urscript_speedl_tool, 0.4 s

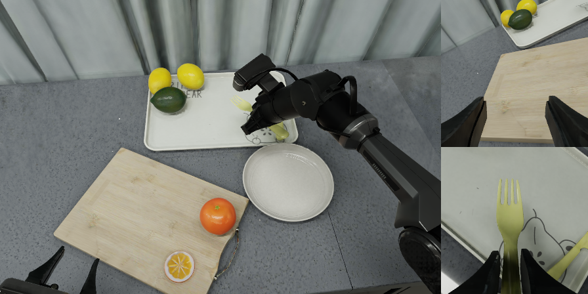R 81 524 473, -30 80 53, 73 -16 66, 12. L -219 511 157, 9 32 94, 92 34 -21, 45. Camera 638, 0 81 59, 100 0 0

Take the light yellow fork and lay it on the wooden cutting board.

speedl(in_tool([0.007, -0.202, -0.104, 0.38, 0.33, -1.01]), a=5) # right
rq_move(255) # right
speedl(in_tool([0.108, 0.063, 0.017, -0.59, -0.06, 0.64]), a=5) # left
rq_move(148) # left
